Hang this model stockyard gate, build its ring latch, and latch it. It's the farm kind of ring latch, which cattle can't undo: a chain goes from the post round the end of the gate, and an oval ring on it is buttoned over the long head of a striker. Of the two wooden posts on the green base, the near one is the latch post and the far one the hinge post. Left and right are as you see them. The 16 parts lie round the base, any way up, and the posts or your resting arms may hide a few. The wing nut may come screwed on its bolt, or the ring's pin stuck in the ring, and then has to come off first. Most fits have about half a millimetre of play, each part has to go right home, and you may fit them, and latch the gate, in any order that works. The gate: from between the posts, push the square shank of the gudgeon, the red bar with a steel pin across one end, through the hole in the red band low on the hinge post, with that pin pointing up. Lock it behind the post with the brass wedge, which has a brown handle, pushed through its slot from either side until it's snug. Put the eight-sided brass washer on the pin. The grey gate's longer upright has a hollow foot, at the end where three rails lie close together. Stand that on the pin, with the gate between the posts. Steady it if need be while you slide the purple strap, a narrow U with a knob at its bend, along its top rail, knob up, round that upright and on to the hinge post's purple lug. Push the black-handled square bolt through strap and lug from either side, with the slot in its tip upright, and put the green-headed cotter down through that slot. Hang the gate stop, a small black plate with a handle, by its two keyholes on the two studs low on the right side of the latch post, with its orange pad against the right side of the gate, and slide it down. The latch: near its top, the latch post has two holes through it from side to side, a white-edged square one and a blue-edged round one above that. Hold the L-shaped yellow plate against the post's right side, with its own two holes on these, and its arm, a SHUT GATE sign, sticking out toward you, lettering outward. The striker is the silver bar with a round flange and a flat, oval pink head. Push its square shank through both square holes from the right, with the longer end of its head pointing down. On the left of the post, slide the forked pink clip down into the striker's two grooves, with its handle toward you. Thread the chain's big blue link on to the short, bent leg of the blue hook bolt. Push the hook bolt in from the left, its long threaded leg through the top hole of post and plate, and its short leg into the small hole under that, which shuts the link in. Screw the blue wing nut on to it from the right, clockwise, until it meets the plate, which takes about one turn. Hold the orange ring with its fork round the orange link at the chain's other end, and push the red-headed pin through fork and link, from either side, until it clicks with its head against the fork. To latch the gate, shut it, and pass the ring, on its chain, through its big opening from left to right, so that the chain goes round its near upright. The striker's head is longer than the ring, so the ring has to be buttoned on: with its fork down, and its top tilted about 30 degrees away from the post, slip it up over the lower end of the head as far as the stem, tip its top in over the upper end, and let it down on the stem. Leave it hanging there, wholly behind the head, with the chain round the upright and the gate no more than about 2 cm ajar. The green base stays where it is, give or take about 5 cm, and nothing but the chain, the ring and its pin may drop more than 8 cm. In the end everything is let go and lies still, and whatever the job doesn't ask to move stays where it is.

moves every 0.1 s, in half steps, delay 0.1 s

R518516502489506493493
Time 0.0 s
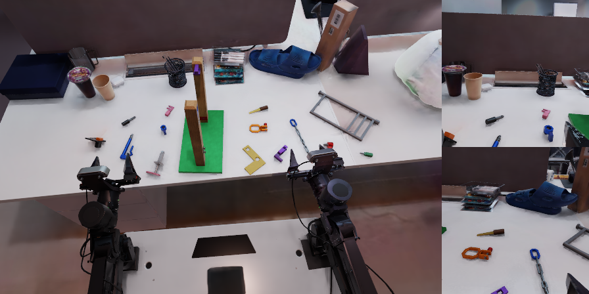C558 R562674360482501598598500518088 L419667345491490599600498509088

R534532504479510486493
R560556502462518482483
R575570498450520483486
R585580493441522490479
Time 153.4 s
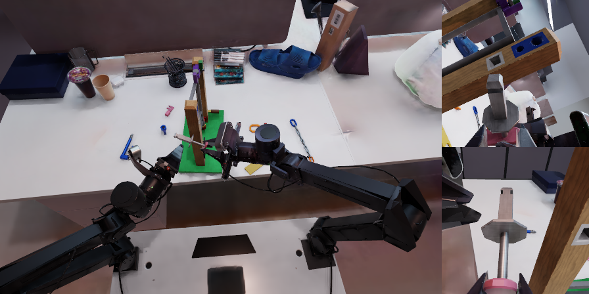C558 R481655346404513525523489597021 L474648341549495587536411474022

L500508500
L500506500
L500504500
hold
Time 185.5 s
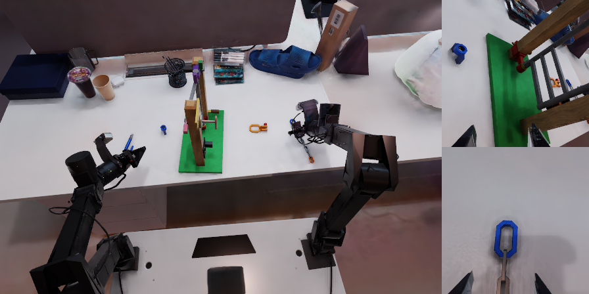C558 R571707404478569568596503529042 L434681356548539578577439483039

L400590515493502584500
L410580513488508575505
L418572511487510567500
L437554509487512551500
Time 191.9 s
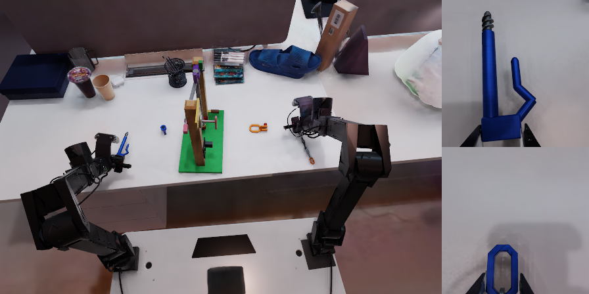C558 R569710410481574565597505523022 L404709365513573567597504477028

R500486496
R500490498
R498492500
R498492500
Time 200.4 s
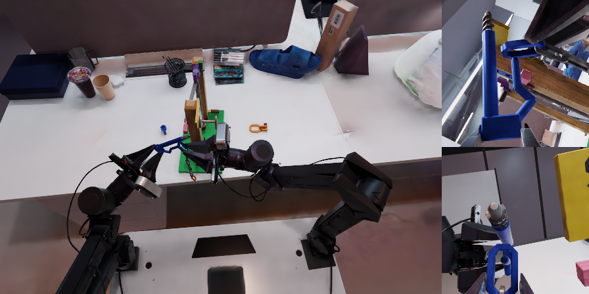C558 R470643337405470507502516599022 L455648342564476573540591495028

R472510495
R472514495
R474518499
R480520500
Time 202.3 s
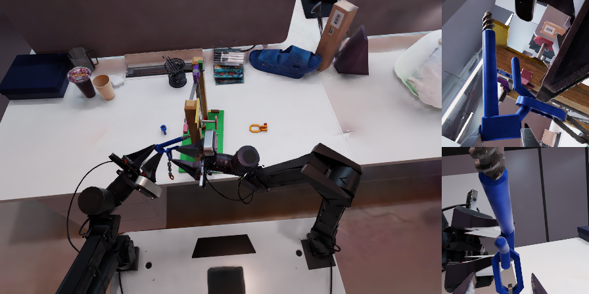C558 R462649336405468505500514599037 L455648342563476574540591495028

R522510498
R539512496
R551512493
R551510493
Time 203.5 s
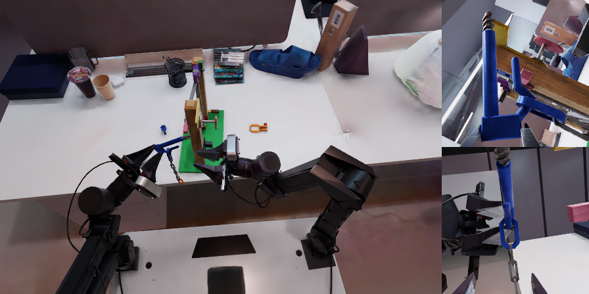C558 R476653335405468505501514599037 L455648342564476573540591495028

hold
hold
hold
hold
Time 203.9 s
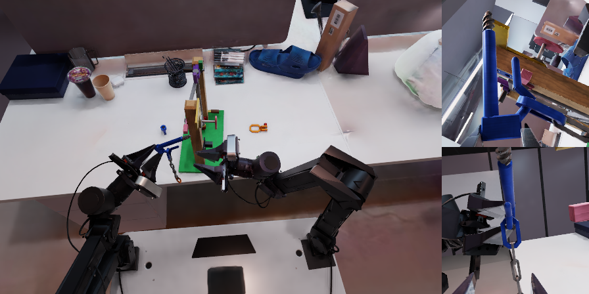C558 R476653335405468505500514599037 L455648342564476573540591495028

hold
hold
hold
hold
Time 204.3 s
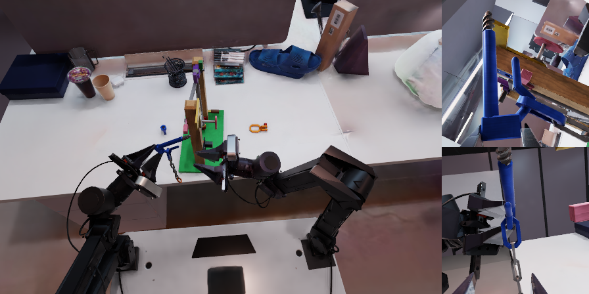C558 R477653335405468505500514599037 L455648342564476573540591495028

hold
hold
hold
hold
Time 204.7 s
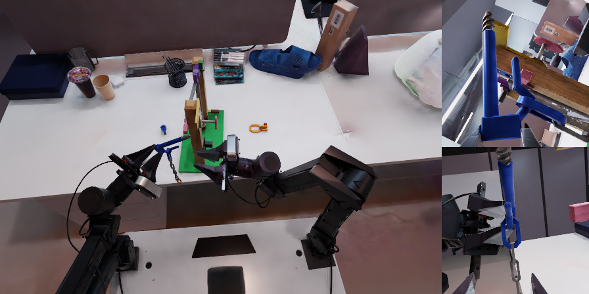C558 R477653335405468505500514599037 L455648342564476573540591495028

hold
hold
hold
hold
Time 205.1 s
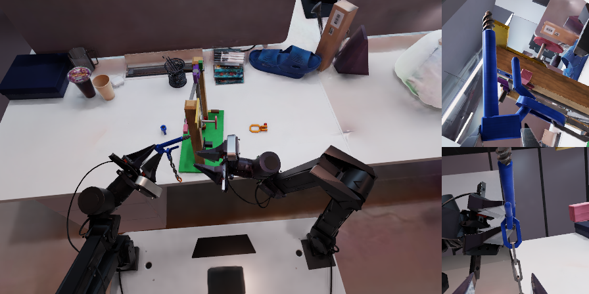C558 R477653335405468505500514599037 L455648342564476573540591495028

hold
hold
hold
hold
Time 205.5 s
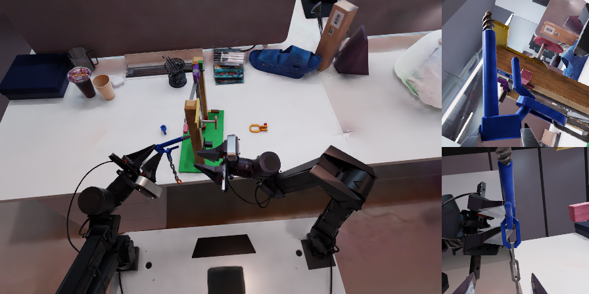C558 R477653335405468505500514599037 L455648342564476573540591495028

hold
hold
hold
hold
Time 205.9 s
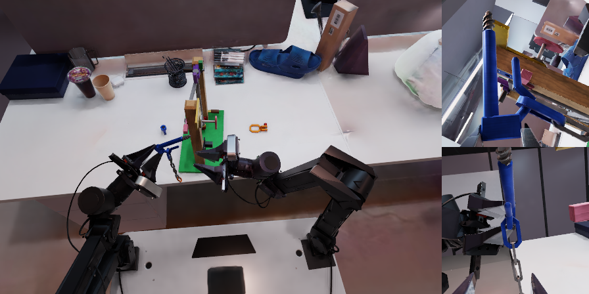C558 R477653335405468505500514599038 L455648342564476573540591495028

hold
hold
hold
hold
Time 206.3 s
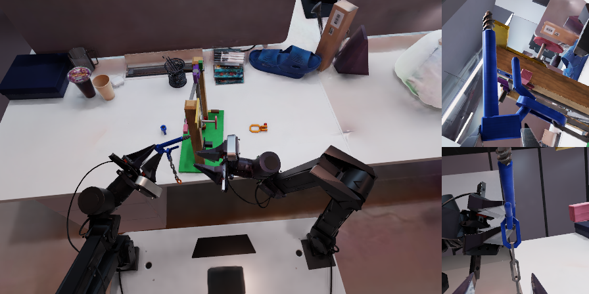C558 R477653335405468505500514599038 L455648342564476573540591495028

hold
hold
hold
hold
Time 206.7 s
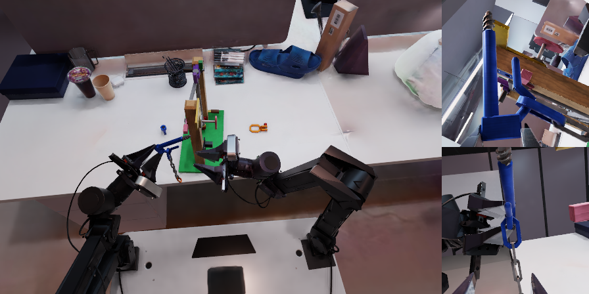C558 R477653335405468505500514599038 L455648342564476573540591495028

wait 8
L492496503
L483494508
L478484518502500514490
L475476524507500527490
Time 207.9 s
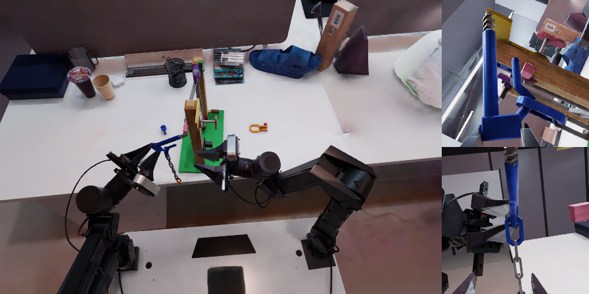C558 R477653335405468505500514599038 L453647344563477574539592495028

L472476537509500545490
L471484547510500557490
L474488556510502553490
L476490560509506545490
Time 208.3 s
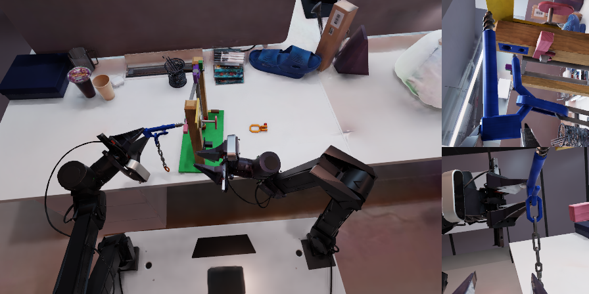C558 R477653335405468505500514599038 L446640352566490574513599503028

L482492558507506533490
L488492553505506525490
L498496540502504514490
L503500530501504508490
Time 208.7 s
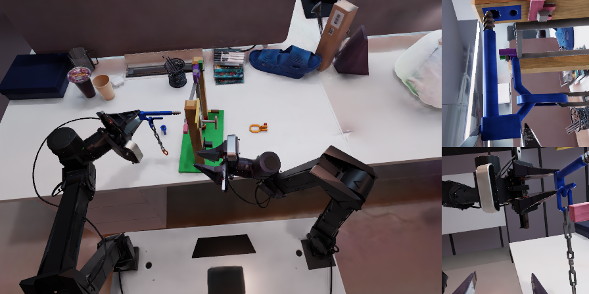C558 R477653335405468505500514599038 L442637364568500573493600507028

L506502519
L505502513
L506502505
L504502500
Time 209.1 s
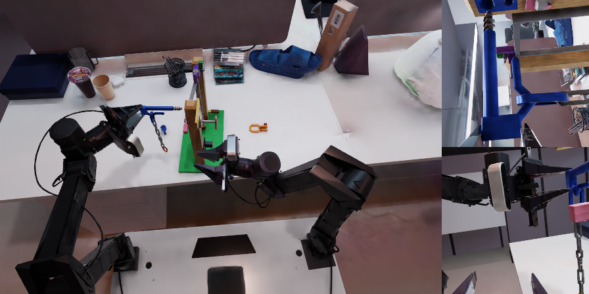C558 R477653335405468505500514599038 L442637368569501572491599507028

L504500498
hold
hold
hold
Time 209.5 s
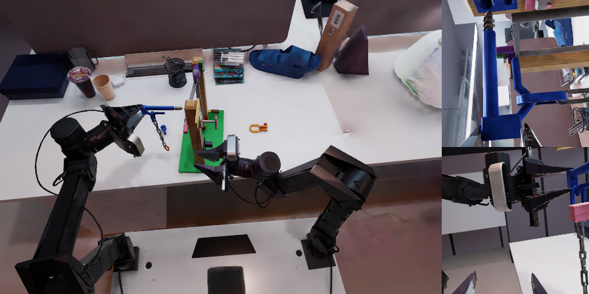C558 R477653335405468505500514599038 L442637369569501572491599507028

hold
hold
hold
hold
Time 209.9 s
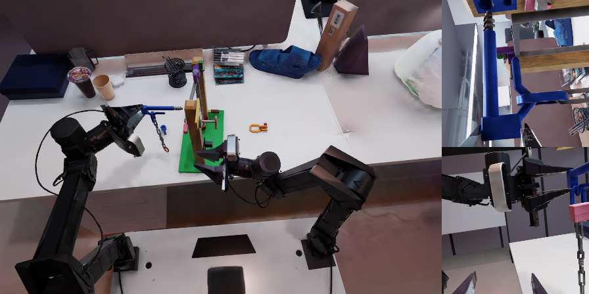C558 R477653335405468505500514599038 L443637369570501572491599507028

hold
hold
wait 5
L504498498
L506498497
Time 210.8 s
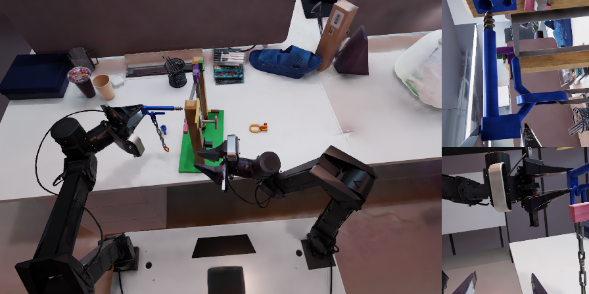C558 R477653335405468505500514599038 L443637368570501572491599507028

L508498497
L508498499500500498490
L508500501
L508502501
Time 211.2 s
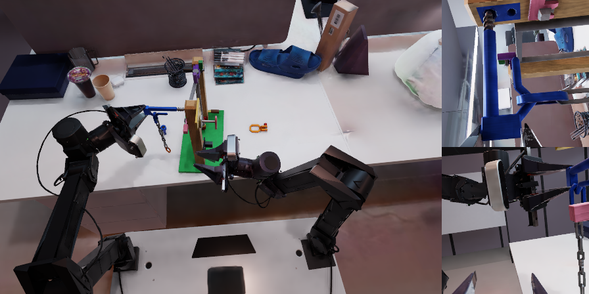C558 R477653335405468505500514599038 L445636368571501571491599508028

L510504501
L512502501
L510502501
L512502499
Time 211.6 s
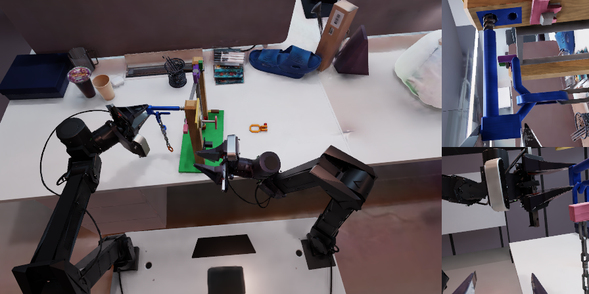C558 R477653335405468505500514599038 L447636368570501571491599508028

L508504499
L504502498
hold
hold
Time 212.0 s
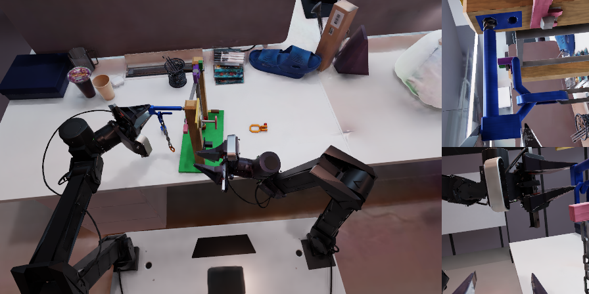C558 R477653335405468505500514599038 L448636368570501572491599508028

hold
hold
hold
hold
hold
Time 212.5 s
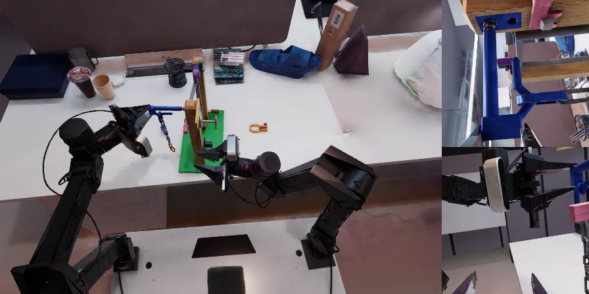C558 R477653335405468505500514599038 L448636368570501572491599507028

L508500499
L514500500
L518500498
L518500498
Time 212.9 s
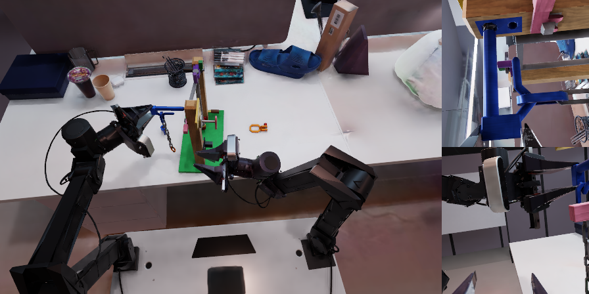C558 R477653335405468505500514599038 L450636368570501572491599508028

L518500498
L518500498
L512500497
L504500498
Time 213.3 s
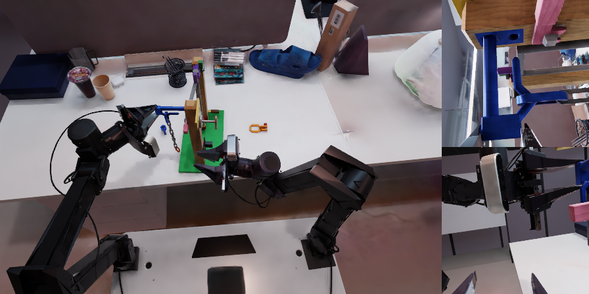C558 R477653335405468505500514599038 L453636368570501572491599508028

hold
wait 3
L510500499
L518500498
L522500498
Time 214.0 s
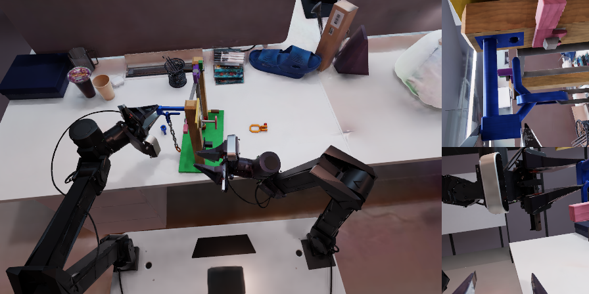C558 R477653335405468505500514599038 L454636368570501572491599507028

L522500498
L522500498
L522500498
L521500496
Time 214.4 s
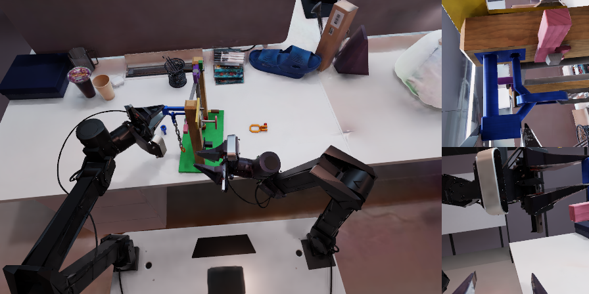C558 R477653335405468505500514599038 L458636368570501572491599507028

L519500496500504500490
L513500495
L509500495
L509500495
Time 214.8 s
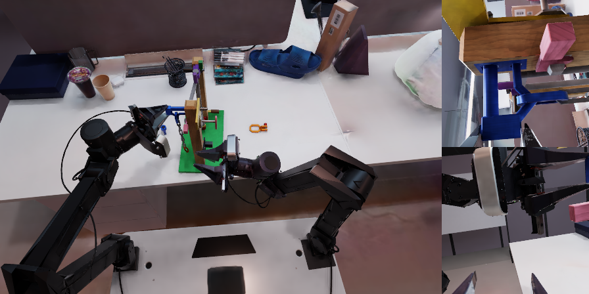C558 R477653335405468505500514599038 L460636368569501572491599507028

L509500495
L507500495
L506500497
L506500497
L506500497
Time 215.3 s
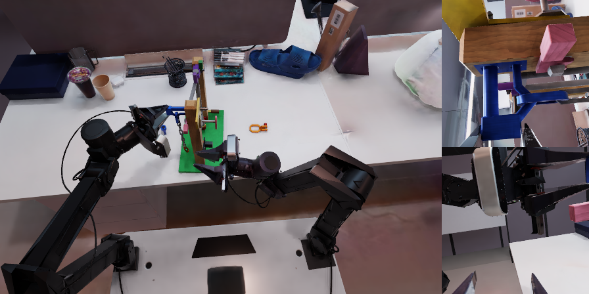C558 R477653335405468505500514599038 L460636368569501572491599507028

L504500496
L504500496
L504500496
L504500496
L502500496
L502500496
L502500496
L502500496
hold
L500500498500500500490
L500500498500500500514
L500500498500500500511
L498500500500498500508
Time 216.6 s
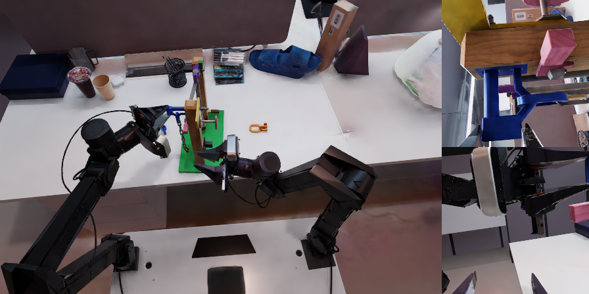C558 R477653335405468505500514599038 L462636366573501568492599508033

L475504524498480500500
L475504525498480500500
L480504520498484500500
L475504505498488500500
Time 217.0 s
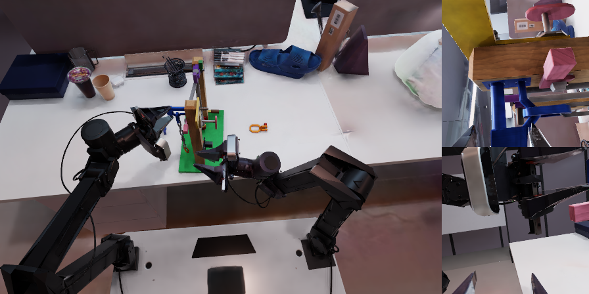C558 R477653335405468505500514599038 L462636365574500568492599508038

L469504489500492500500
L461504470
L456504459
L467510474488498495500
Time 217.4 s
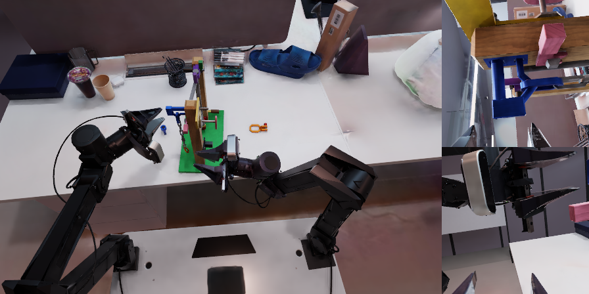C558 R477653335405468505500514599038 L455636362570500572491599509038

L479520494479496490500
L474540517460486478500
L469554531445476468500
L463564540434468461500
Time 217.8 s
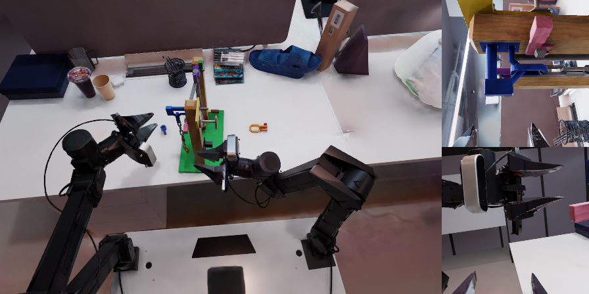C558 R477653335405468505500514599038 L450640361567505574500600493038

L461566542432466457500
L463564542434464455500
L463560540436462457500
L465560541436458457500
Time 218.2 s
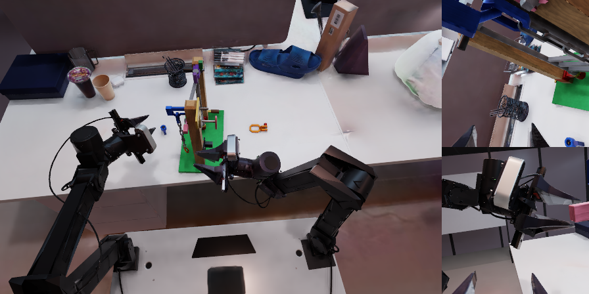C558 R477653335405468505500514599038 L444654368554523581530585456038

L468562539438456457500
L470564539440452459500
L470564539442448462500
L474564539444444462500
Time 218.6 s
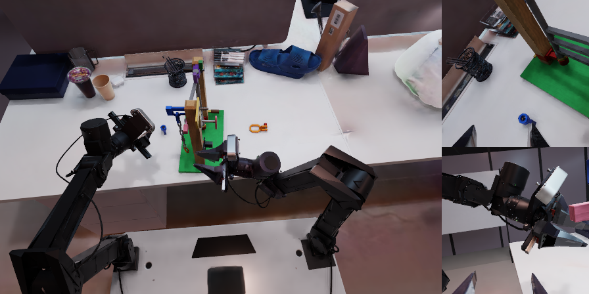C558 R477653335405468505500514599038 L439667373539544581562552442038

L474566537446442464500
L478568540449438468505
L482570540451434471505
L489572543456428475500
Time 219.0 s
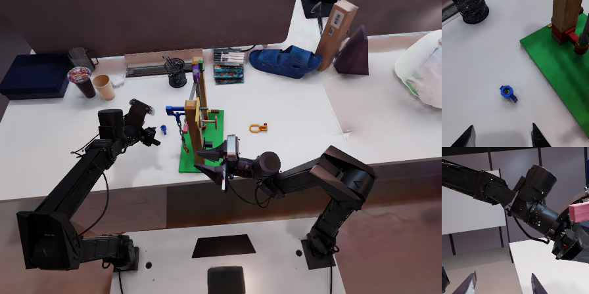C558 R477653335405468505500514599038 L437680379522565573589518457041

L493574546460426480500
L501574546467424486500
L505572545475424493500
L508558535484436498500
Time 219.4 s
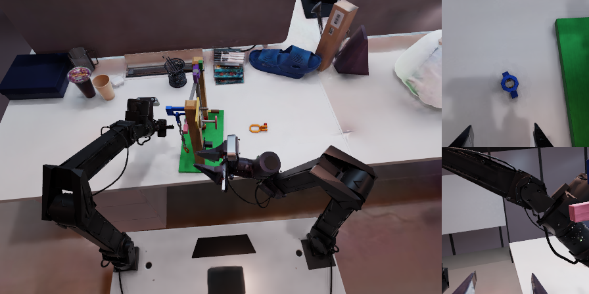C558 R477653335405468505500514599038 L440694388500580559600502497042

L507546529492448503500
L504528519498462504500
L503518512500474504500
L495506506502484504500
